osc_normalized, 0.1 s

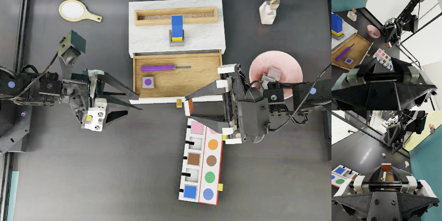R -3 -41 183, 0 95 -33, 88 16 45, 32. L -1 80 190, 0 -93 -38, -75 -25 62, 49. Camera -164 -9 804, 23 4 -97, 3 -100 -4

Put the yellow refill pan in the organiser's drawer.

[-0.018, -0.006, -0.037, -0.094, 0.059, -0.017, 0.37, 0.002, 0.070, -0.035, 0.113, -0.011, -0.005, -0.53]
